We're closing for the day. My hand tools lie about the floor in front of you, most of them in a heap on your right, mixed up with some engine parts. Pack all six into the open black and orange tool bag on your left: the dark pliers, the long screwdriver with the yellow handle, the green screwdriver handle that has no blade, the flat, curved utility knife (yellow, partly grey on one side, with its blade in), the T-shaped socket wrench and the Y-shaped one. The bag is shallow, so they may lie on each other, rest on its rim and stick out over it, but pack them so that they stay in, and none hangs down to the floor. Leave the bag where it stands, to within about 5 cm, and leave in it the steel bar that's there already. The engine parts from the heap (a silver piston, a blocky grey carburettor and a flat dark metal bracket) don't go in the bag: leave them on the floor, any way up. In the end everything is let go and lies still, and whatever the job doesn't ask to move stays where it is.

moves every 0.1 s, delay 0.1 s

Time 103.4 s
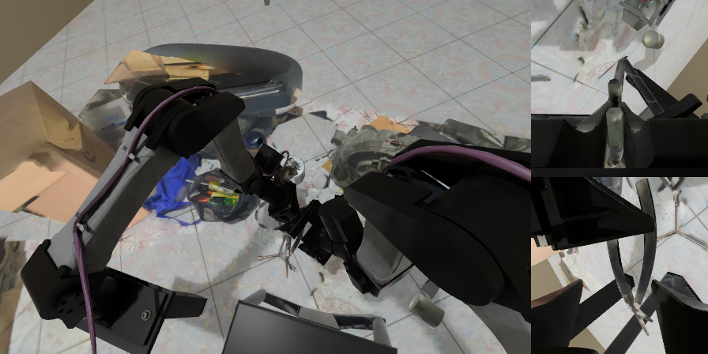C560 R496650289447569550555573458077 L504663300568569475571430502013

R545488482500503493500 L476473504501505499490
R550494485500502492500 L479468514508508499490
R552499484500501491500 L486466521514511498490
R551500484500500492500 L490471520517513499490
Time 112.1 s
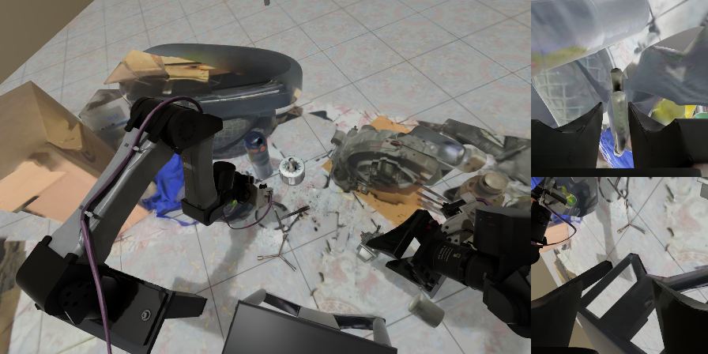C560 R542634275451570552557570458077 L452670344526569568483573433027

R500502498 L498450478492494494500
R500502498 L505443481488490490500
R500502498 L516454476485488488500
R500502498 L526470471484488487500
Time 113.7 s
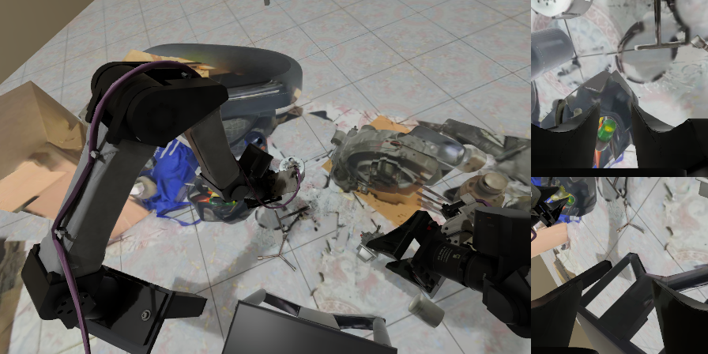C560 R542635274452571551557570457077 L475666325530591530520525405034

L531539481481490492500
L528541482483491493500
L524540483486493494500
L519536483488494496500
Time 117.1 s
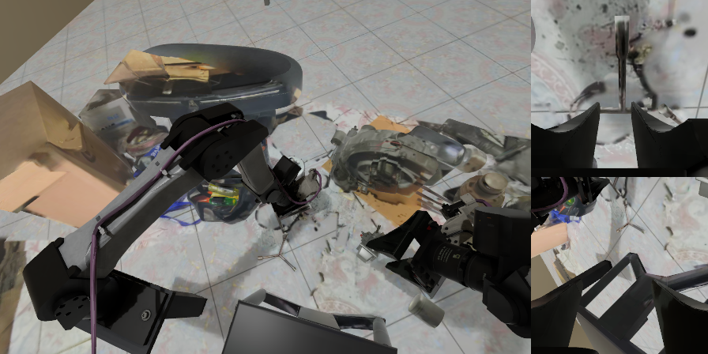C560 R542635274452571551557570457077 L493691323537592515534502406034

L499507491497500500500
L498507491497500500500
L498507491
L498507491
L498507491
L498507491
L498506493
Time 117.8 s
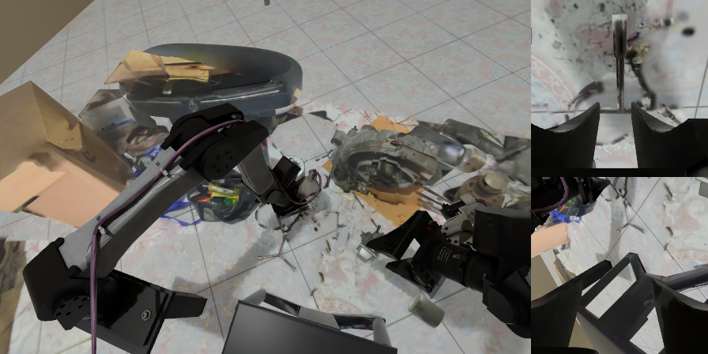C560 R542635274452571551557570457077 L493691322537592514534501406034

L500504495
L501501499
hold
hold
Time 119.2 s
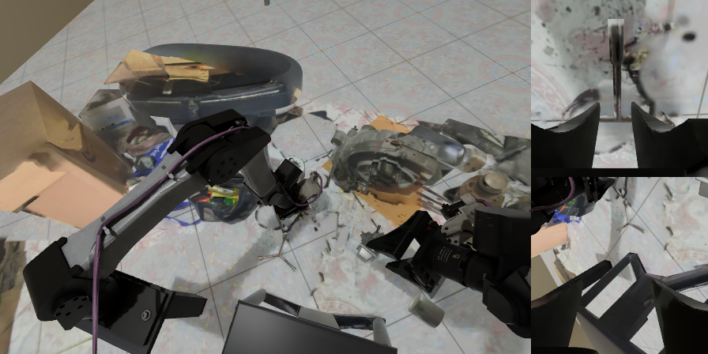C560 R542635274452571551557570457077 L495696322538592513534500406034

L505518501
L504513502
L503506502
L501502502
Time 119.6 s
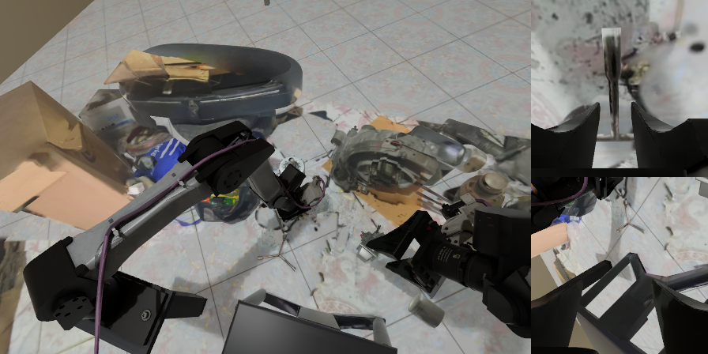C560 R542635274452571551557570457077 L496702322537592512533499406034

L500500501500499501466
L499500501500499501466
L498501500500499501486
L498501500500500501491
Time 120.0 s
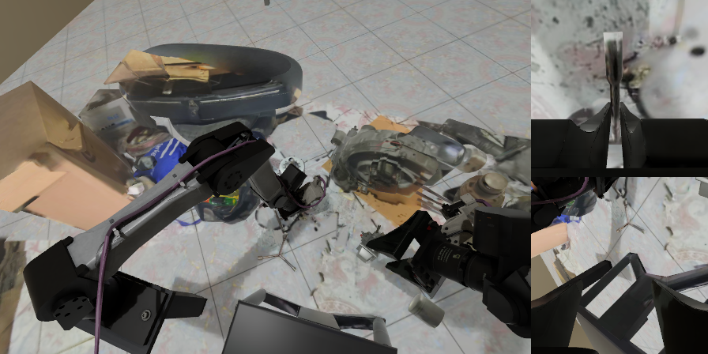C560 R542635274452571551557570457077 L497702323537592512534499406010

L498501500501500501491
L498500501501500501491
L498489500
L498478500
L497462500
L503447506
L508435515504503498491
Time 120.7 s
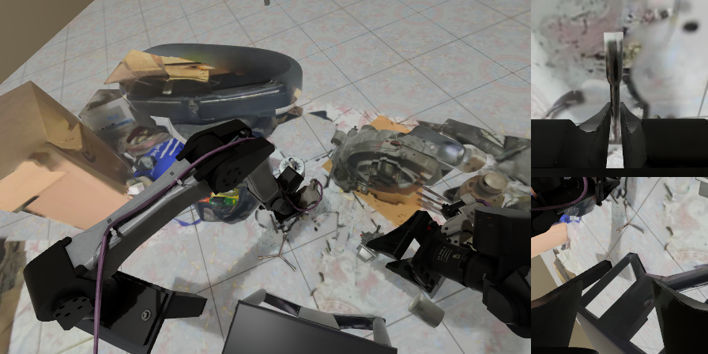C560 R542635274452571551557570457077 L492699318534594509534497406010

L508429519505505496491
L494428516504512497491
L479429510503518498491
L464434515502522498491
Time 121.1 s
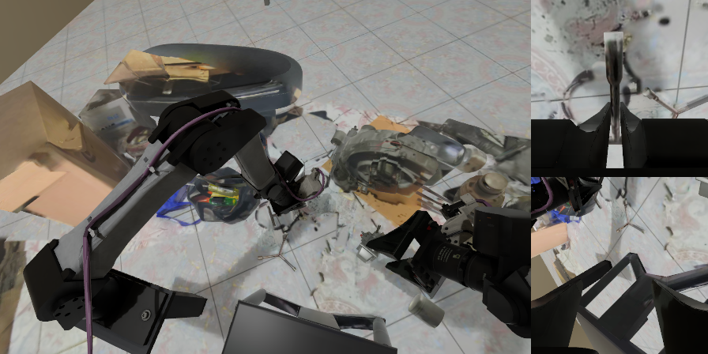C560 R542635274452571551557570457077 L492681319535594507528496404010

L459437520503525497491
L463447526504525495491
L469456527505524495491
L473463526505523495491
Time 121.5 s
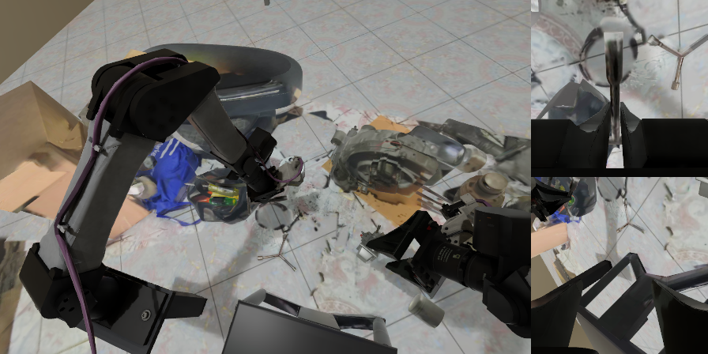C560 R542635274452571551557570457077 L476666322534594497511493401010

L481470519505519495491
L481471522505518495491
L478469525505518495491
L474467532505519495491
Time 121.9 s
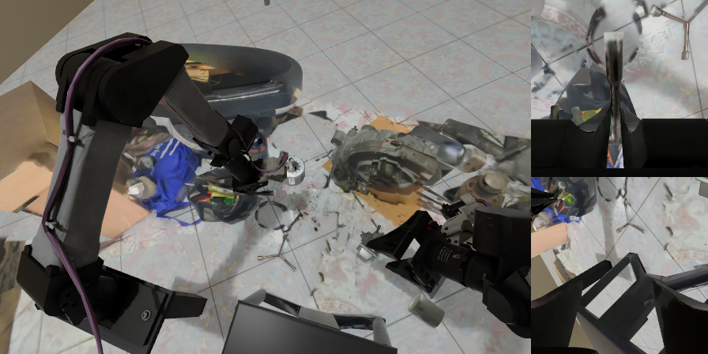C560 R542635274452571551557570457077 L467661325534594489494490401010

L486470536508515494491
L488469541510516493491
L483468538508517494491
L476467539507518494491
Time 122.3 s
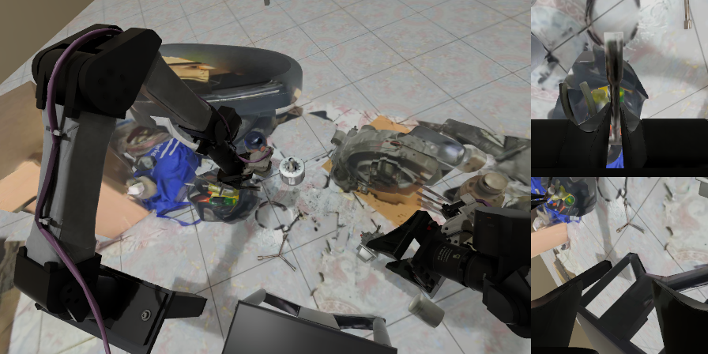C560 R542635274452571551557570457077 L458657330532593482482487403010

L483471537509514494491
L483473538510514494491
L482474532508515496491
L481475532507515496491
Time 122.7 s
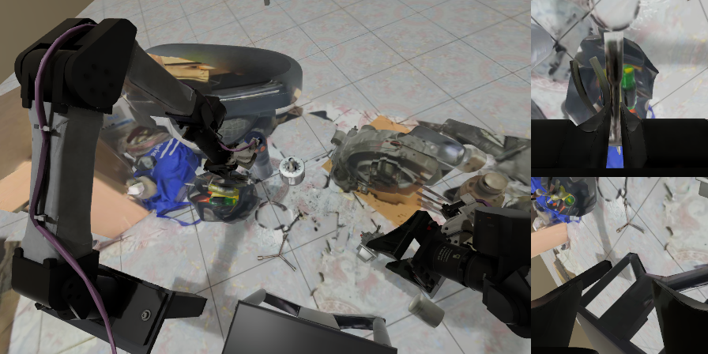C560 R542635274452571551557570457077 L450652336532592478470488405010

L480478532507513497491
L483483526507511497491
L488494517506509498491
L491501510504506499491
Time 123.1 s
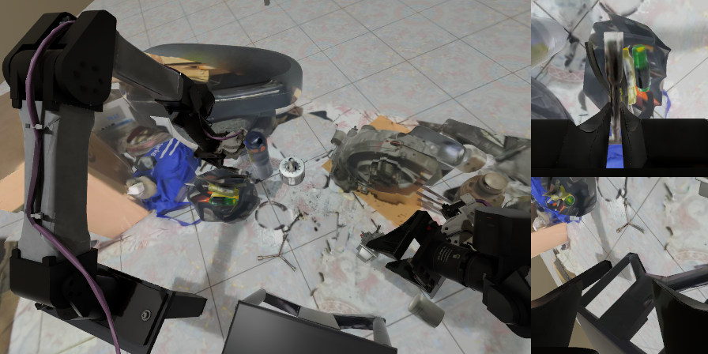C560 R542635274452571551557570457077 L445648344533592478460492409010

L493505506502504500491
L493508505501503500491
L492508504
L491507505
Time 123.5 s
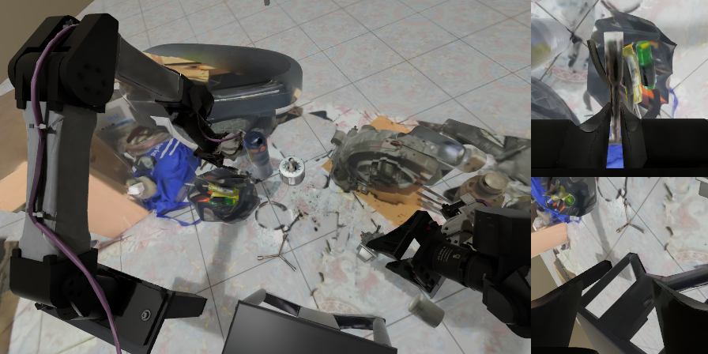C560 R542635274452571551557570457077 L445650345533592477457493410010

L492506506502502501491
L493504506502502501491
L494502506
L495500506
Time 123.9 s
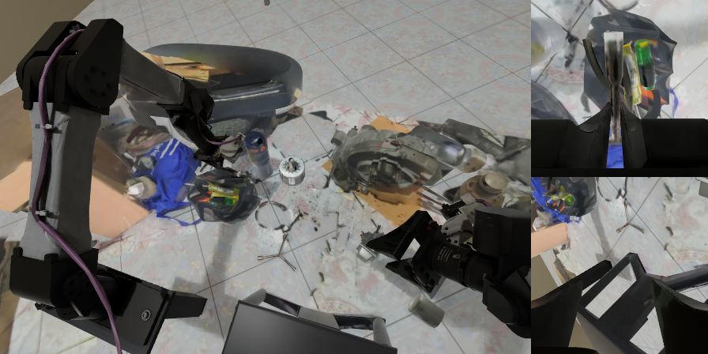C560 R542635274452571551557570457077 L444652345532592476456493411010

L495499506
L495499506
L495499506
L495499506
L495499505
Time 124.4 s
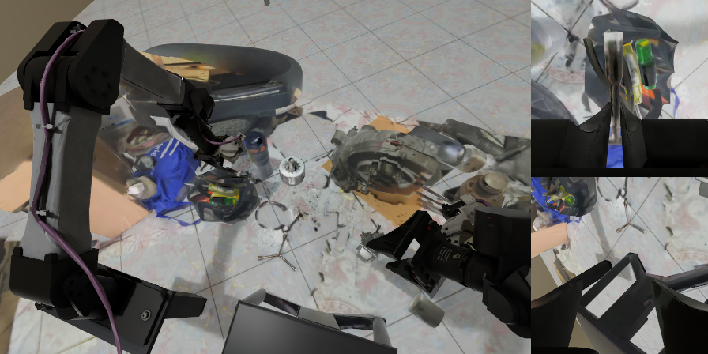C560 R542635274452571551557570457077 L444652345532592477456493411010

L495499505
L495499504
L496499503
L496499503
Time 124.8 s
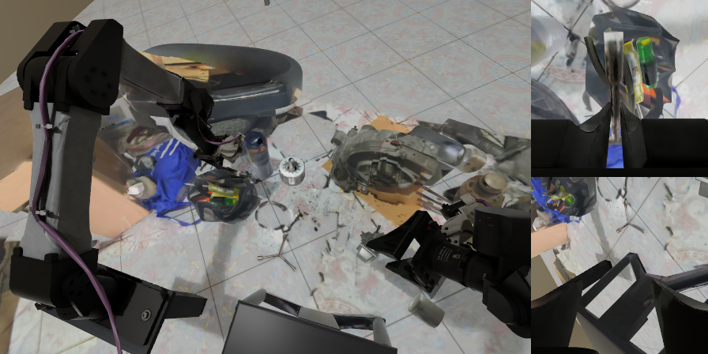C560 R542635274452571551557570457077 L443652346532592477455493411010

L496499503
L496499503
L496499503
L496499503
L497499503
L499499502
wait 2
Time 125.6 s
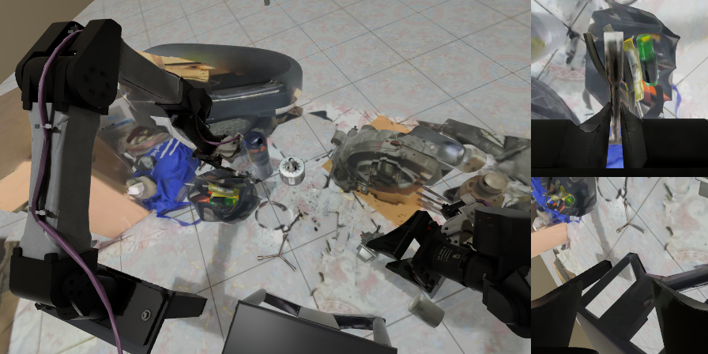C560 R542635274452571551557570457077 L442652346532592477455494411010

hold
L498501501501497500491
L495503501500494501491
L491507498499489503491
L487510494497483505491
L486519490496482506491
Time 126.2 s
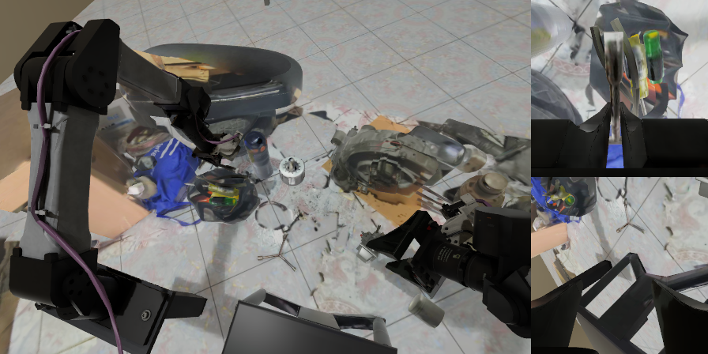C560 R542635274452571551557570457077 L441652349532593482459497409010

L485527483493482506491
L488535481493487505491
L492537481493491503491
L495531485495494502491
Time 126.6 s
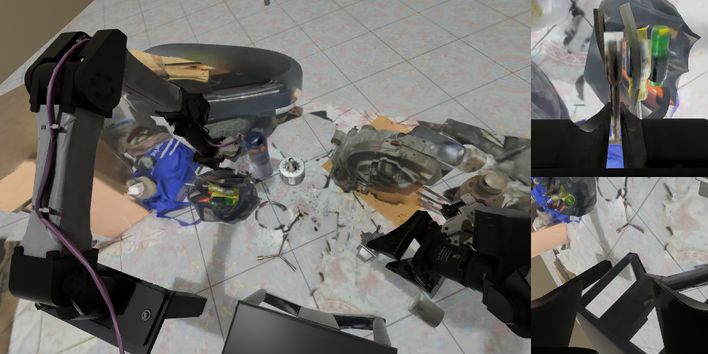C560 R542635274452571551557570457077 L438660348530594485472494404010

L497523492497496501491
L499511500499497501491
L499504502
L499501502500497501515
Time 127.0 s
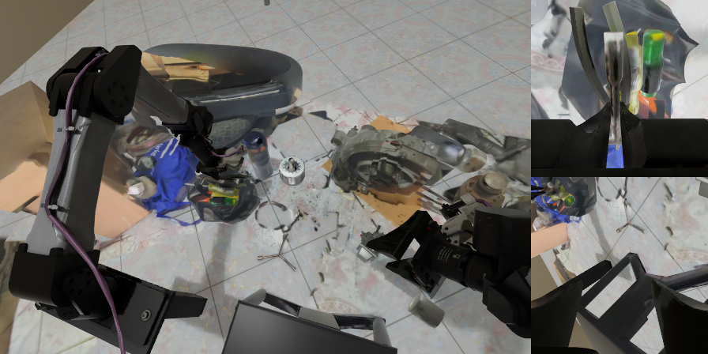C560 R542635274452571551557570457077 L437667345530594483474490404010

L499501499499498500515
L499501499499498500512
L499501498
L500502497
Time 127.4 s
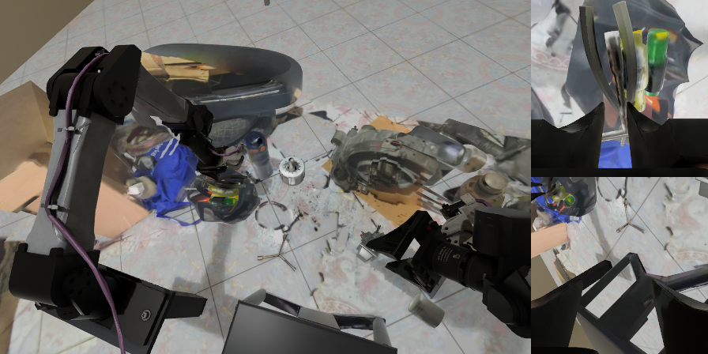C560 R542635274452571551557570457077 L437667346530594484475491404024

L500502497
L496490499
L492478501
L489463504
L489449511
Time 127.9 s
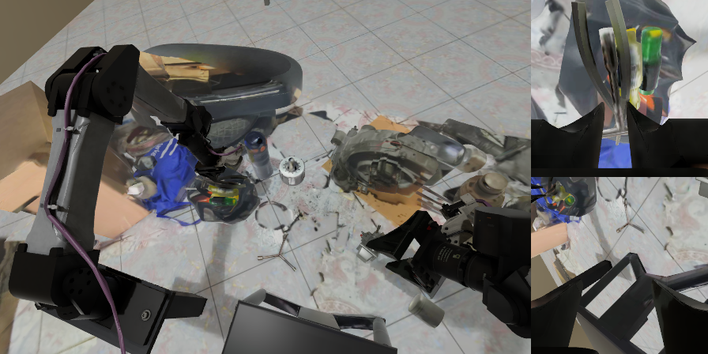C560 R542635274452571551557570457077 L436666344529594481476487404024

L497438510505496500500
L503437501504493501500
L513462483501486502500
L521487472499480503500
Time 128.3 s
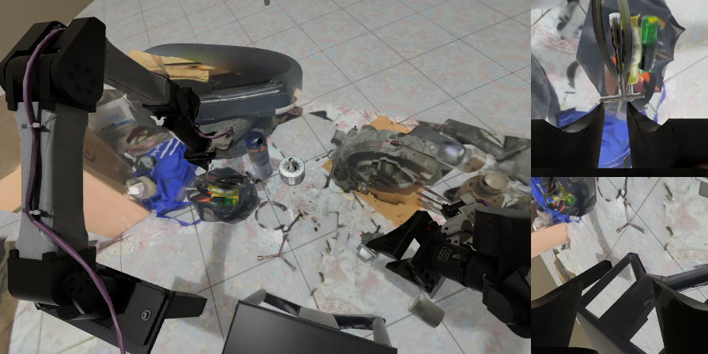C560 R542635274452571551557570457077 L434650348530594486480492402024

L521501469497482503500
L522506463495480503500
L523505469497477504500
L519500474498479503500
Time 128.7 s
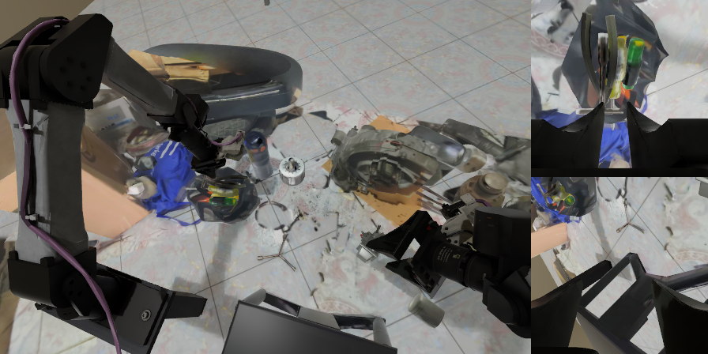C560 R542635274452571551557570457077 L441653339530595491496491400024

L522501472498477503500
L523502473499475503500
L520500475498478503500
L521502471497477504500
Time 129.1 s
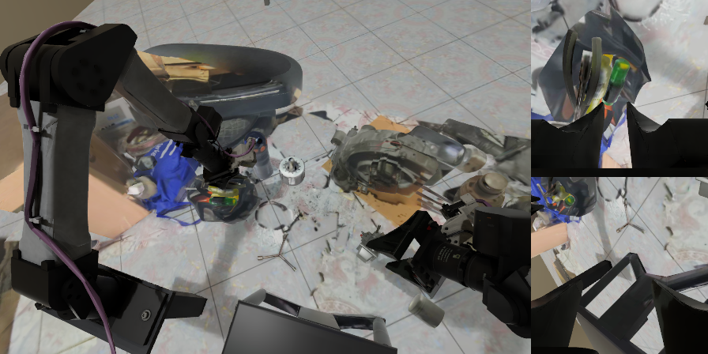C560 R542635274452571551557570457077 L448657332528596497516492402024

L522505472498475504500
L518505473498478504500
L518508468496477504510
L518513464496475504510
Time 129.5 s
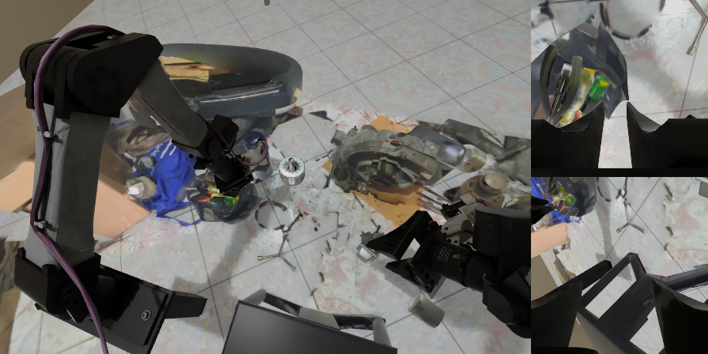C560 R542635274452571551557570457077 L456659326527596503533494406026

L514514465496478504506
L512518458494477505500
L512519458495475506500
L510516463495477506500
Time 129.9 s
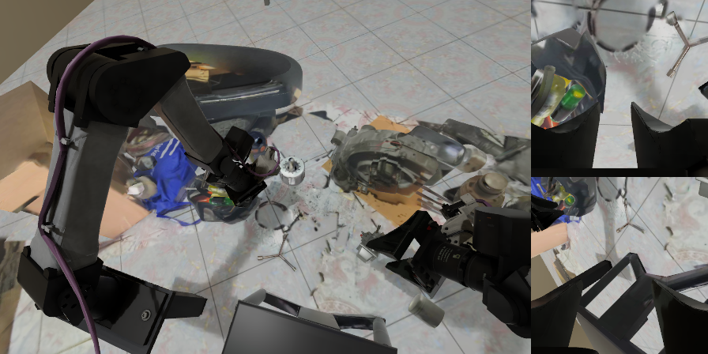C560 R542635274452571551557570457077 L464663319525597508550494414034

L511517462496476506500
L512518463497474506500
L508516466497476506500
L510517466497475506500
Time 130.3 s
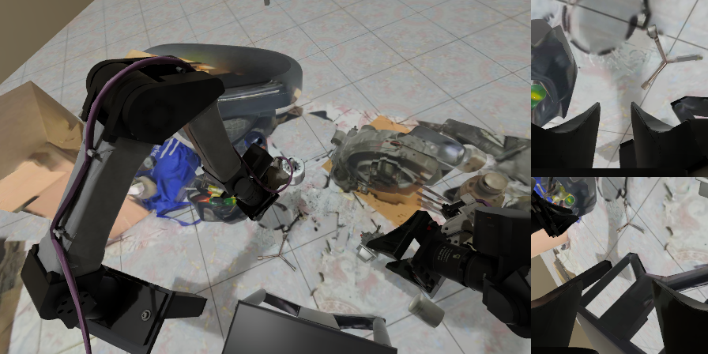C560 R542635274452571551557570457077 L471668309520598510566494425034

L514517469499473505500
L514514476501477504500
L517514476501476504500
L519516477502474504500
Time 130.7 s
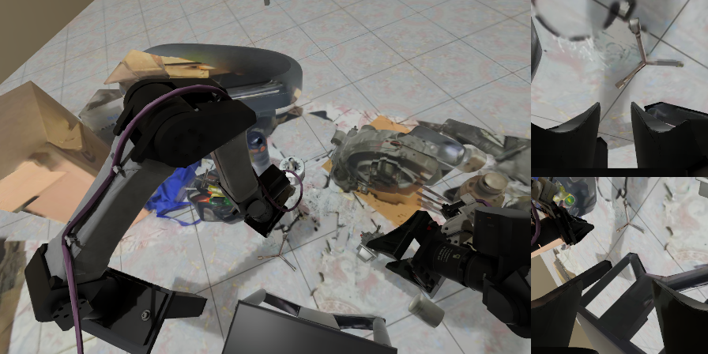C560 R542635274452571551557570457077 L476673299513599510579496439034

L516515479502477504500
L510521481501479504500
L505525487501482504500
L503527490501484504500
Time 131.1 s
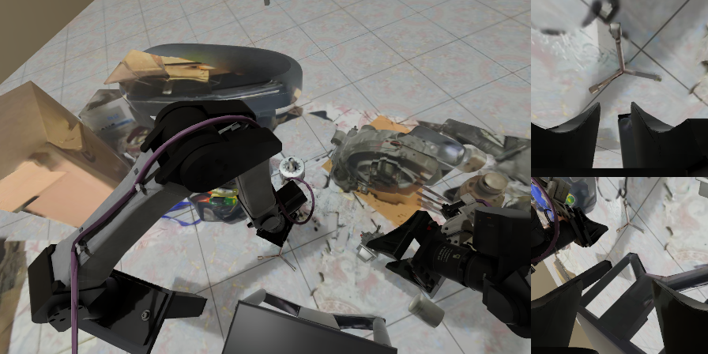C560 R542635274452571551557570457077 L484679294510599514589498454034

L501522490501487504500
L499518495501491503500
L497516498501494503500
L495514500501496503500
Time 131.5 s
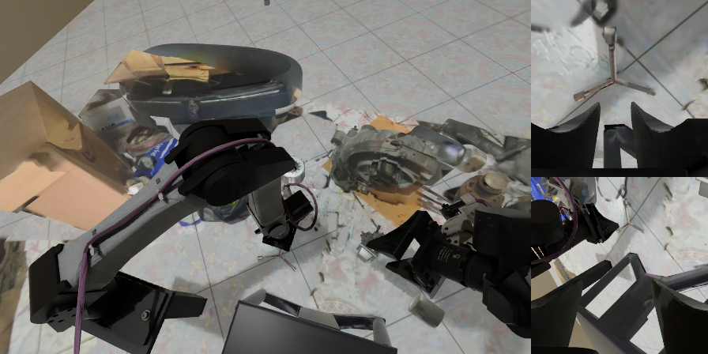C560 R542635274452571551557570457077 L486686292507599514593499463034

L494512499501497503500
L493511499501498503500
L493510499501498503500
L492510499501498503500
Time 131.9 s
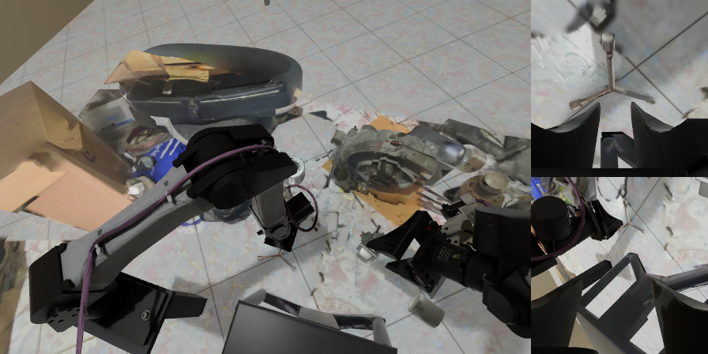C560 R542635274452571551557570457077 L487690292507599514593499464034

L493510499501498503500
L493507499501498503500
L493504499501498503500
L493502499501498503500
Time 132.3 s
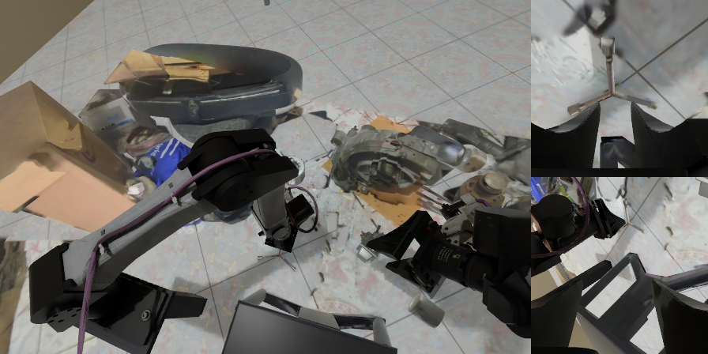C560 R542635274452571551557570457077 L487692292507599514593499464034

L493502498501498503500
L492502498501498503500
L492502498501498503500
L492502498501498503500
L492502498501498503500
L492502498501498503500
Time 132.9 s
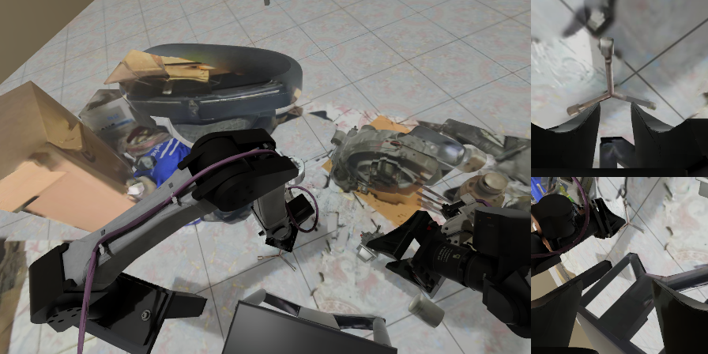C560 R542635274452571551557570457077 L487692293507599514593499464034

L492502497501499503500
L493502497
L494501497
L495501497
